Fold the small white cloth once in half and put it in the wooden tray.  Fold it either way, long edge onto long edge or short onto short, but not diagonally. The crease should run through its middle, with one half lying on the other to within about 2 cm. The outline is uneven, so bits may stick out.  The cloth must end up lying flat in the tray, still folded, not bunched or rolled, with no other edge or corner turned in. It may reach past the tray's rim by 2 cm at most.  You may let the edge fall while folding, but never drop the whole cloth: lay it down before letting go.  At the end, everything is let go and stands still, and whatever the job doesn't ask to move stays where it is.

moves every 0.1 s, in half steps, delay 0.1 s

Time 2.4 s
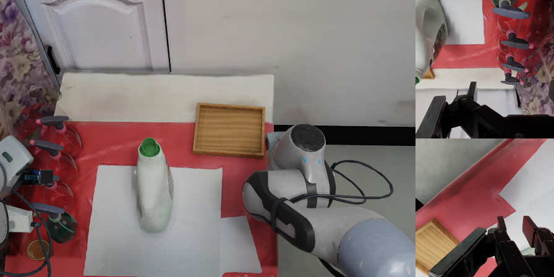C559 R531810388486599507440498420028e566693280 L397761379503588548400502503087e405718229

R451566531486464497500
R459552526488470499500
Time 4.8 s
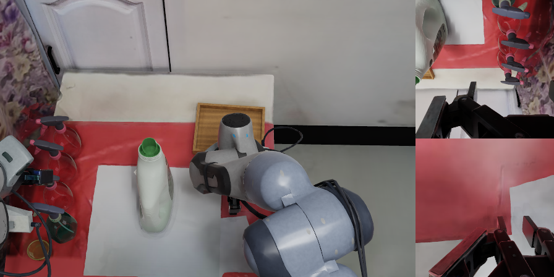C559 R514849395502597475503475403028e536707324 L397761379503588548400502503087e405718229

R494494501
R494494501
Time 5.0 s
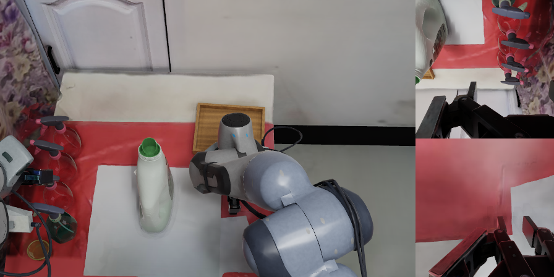C559 R514849395502597475503475403028e536707324 L397761379503588548400502503087e405718229

R494494501
R494494501
R494494501
R496496502
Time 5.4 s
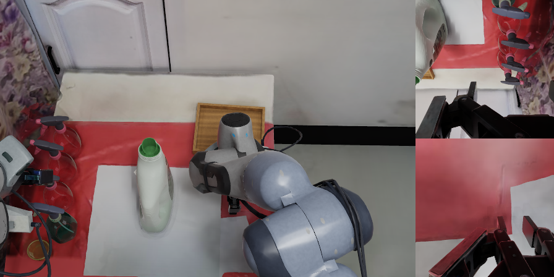C559 R513849395502597475503475403028e536707324 L397761379503588548400502503087e405718229

hold
hold
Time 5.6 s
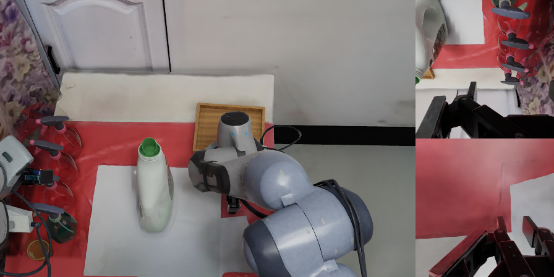C559 R513848396502597475504474403028e536707324 L397761379503588548400502503087e405718229

hold
hold
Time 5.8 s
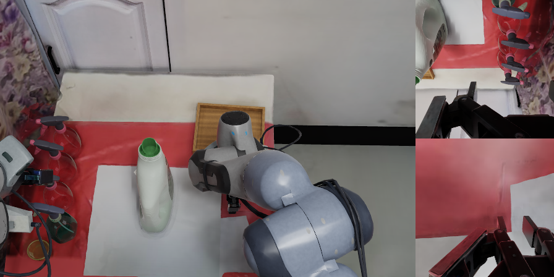C559 R513848396502597474504474403028e537708325 L397761379503588548400502503087e405718229

hold
R502504496
